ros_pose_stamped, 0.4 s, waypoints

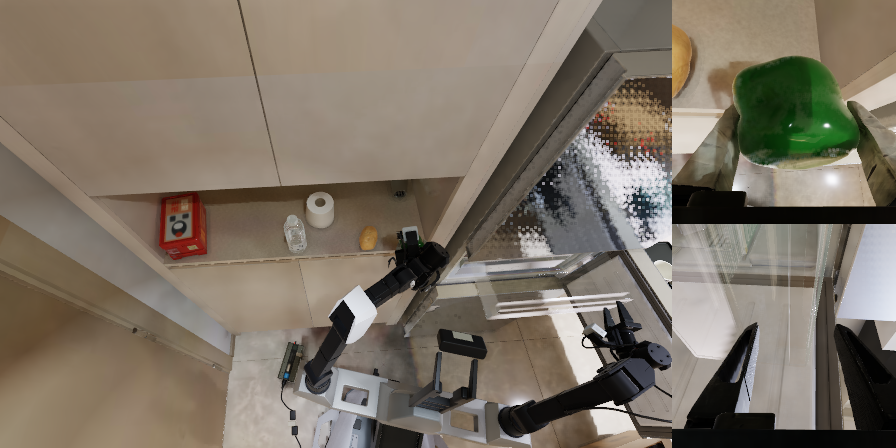R 349 -557 269, 99 4 -9, 9 0 100, 52. L 392 104 377, 83 4 -56, 21 -95 24, 73. Camera -123 249 1311, 50 10 -86, 19 -98 0
right_pose: {position: {x: 0.3486, y: -0.5574, z: 0.2687}, orientation: {x: 0.514, y: 0.532, z: 0.488, w: 0.464}}
right_gripper: {position: 0.0524}
left_pose: {position: {x: 0.3922, y: 0.1039, z: 0.3774}, orientation: {x: 0.869, y: 0.149, z: 0.468, w: 0.058}}
left_gripper: {position: 0.0727}

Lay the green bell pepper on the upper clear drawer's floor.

right_pose: {position: {x: 0.3213, y: -0.5220, z: 0.3087}, orientation: {x: 0.585, y: 0.498, z: 0.532, w: 0.357}}
right_gripper: {position: 0.0615}
left_pose: {position: {x: 0.3666, y: 0.0785, z: 0.3874}, orientation: {x: 0.880, y: 0.164, z: 0.410, w: 0.174}}
left_gripper: {position: 0.0324}
